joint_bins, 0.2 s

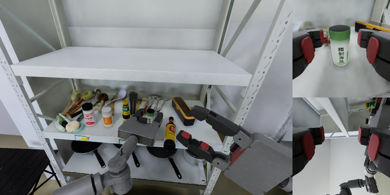R joints 90 -75 87 102 -68 49 11, 519 -153 290, 54 81 22, 1 26 -97, 106. L joints -113 -109 151 -64 59 48 -73, 844 -33 93, 93 -29 -22, -31 -95 -8, 106. Torso joints 434. Base. Camera 130 0 623, 87 0 -50, 0 -100 1

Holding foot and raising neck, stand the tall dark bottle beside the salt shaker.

128 128 128 128 128 128 128 255 146 138 140 92 129 146 144 255 128 128 128 128
